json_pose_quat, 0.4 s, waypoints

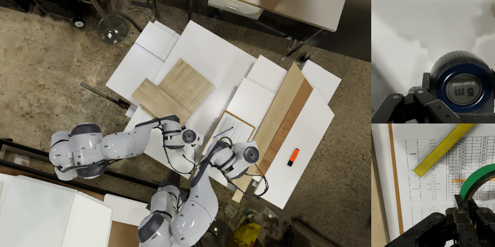R 481 -442 226, 0 0 -100, -3 100 0, 7. L 414 -193 73, 0 0 -100, 47 88 0, 67. Camera 412 -169 1309, 5 3 -100, 52 -85 0
{"right": {"position": [0.481, -0.442, 0.226], "rotation": [0.001, 0.014, -1.000, 0.002], "gripper": 0.007}, "left": {"position": [0.414, -0.193, 0.073], "rotation": [0.000, -0.244, -0.970, -0.001], "gripper": 0.067}}

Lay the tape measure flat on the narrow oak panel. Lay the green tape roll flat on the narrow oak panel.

{"right": {"position": [0.482, -0.398, 0.235], "rotation": [0.002, 0.014, -1.000, 0.000], "gripper": 0.000}, "left": {"position": [0.423, -0.156, 0.099], "rotation": [0.002, -0.224, -0.975, 0.000], "gripper": 0.026}}
